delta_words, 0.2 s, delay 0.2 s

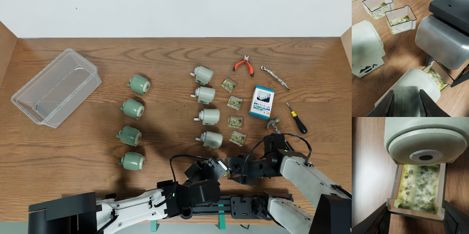R 194 771 67, -63 78 -1, 5 6 100, 47. L 116 705 76, 57 63 52, 66 2 -75, 24. Camera 795, -1 94 35, 100 1 0

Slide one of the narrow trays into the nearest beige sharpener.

R left 6 up 2 away 14 tipaway 1 ccw 9 tipleft 1 close 11 L left 14 down 25 near 7 tipnear 2 cw 1 tipleft 5 open 1
